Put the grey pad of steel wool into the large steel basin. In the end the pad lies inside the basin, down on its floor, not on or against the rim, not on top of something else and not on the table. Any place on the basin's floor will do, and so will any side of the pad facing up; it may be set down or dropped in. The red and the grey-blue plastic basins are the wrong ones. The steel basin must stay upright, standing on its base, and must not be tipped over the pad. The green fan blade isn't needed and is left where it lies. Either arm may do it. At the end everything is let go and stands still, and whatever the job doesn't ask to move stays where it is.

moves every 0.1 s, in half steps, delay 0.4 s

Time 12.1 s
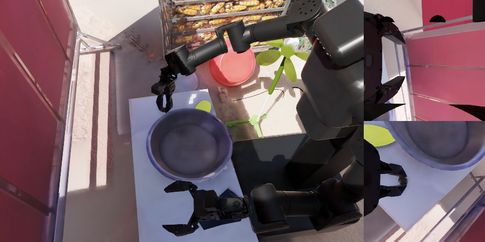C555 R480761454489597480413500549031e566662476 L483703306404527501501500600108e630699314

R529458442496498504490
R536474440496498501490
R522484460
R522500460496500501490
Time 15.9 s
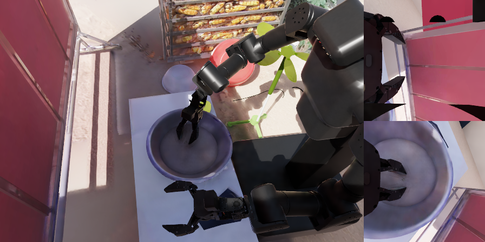C555 R508757403479590462413500549055e585679476 L483703306404527501501500600108e630699314

hold
R507452513493500504500
R515406525486500509500
R512384537486500512500
R515386537486500512500
R509432522490502507500
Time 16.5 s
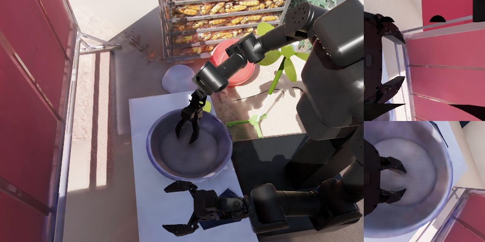C555 R508756403479589460413501549058e585678477 L483703306404527501501500600108e630699314

R503482511
R504502501
hold
hold
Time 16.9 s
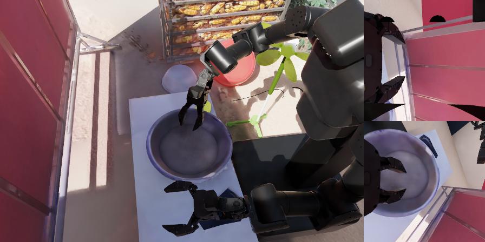C555 R511735408473583452413499548058e592674488 L483703306404527501501500600108e630699314

hold
hold
hold
hold
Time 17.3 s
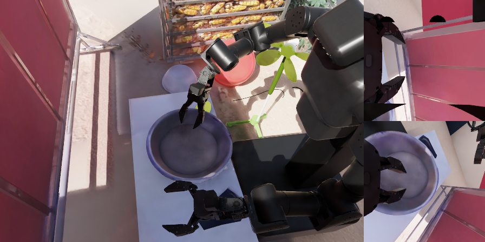C555 R511734409472583451413500549058e594674490 L483703306404527501501500600108e630699314

hold
hold
hold
hold
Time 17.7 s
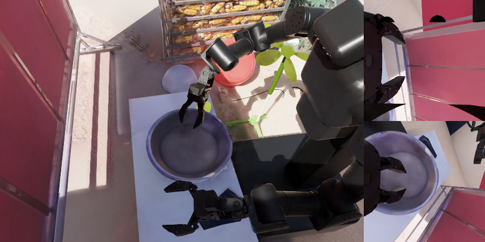C555 R511734409472583451413500549058e594674490 L483703306404527501501500600108e630699314

hold
hold
hold
hold
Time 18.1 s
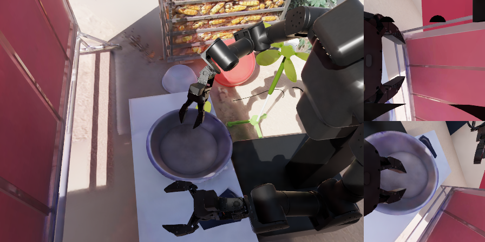C555 R511734409472583451413500549058e594674490 L483703306404527501501500600108e630699314

hold
hold
hold
hold
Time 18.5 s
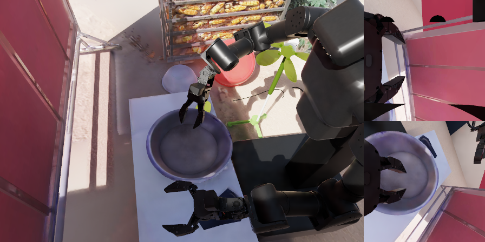C555 R511734409472583451413500549058e594674490 L483703306404527501501500600108e630699314

done
